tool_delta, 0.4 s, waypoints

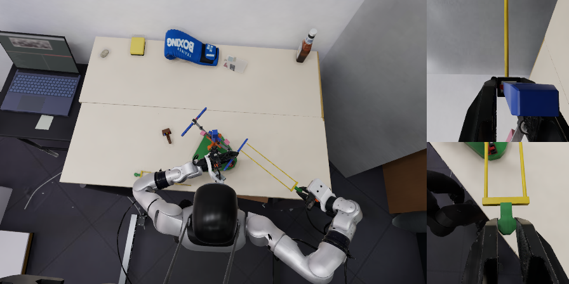R 317 855 121, -54 71 45, 65 2 76, 15. L 92 859 254, 95 0 32, 1 100 0, 19. Camera 1079, 1 94 33, 100 -1 0

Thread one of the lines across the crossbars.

R506500501497501501485 L502502500499502500481
